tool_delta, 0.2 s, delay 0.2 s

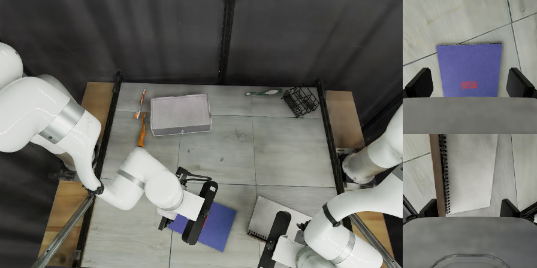R 299 853 52, 15 93 35, 34 -38 86, 89. L -73 854 158, 2 100 5, 39 -6 92, 89. Camera 984, 1 90 44, 100 -1 0

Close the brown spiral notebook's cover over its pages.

R525561544514500501500 L500500500500500500500
